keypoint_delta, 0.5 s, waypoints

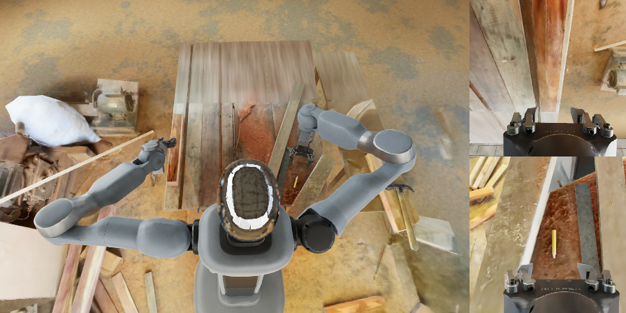R 324 1110 559, 5 96 -28, -93 15 34, 69. L -321 1058 683, -2 66 75, -100 0 -3, 52. Camera 1205, 0 88 48, 100 -1 0

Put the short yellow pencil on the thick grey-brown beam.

R494577460455507517547493484 L500500500505500500496500500
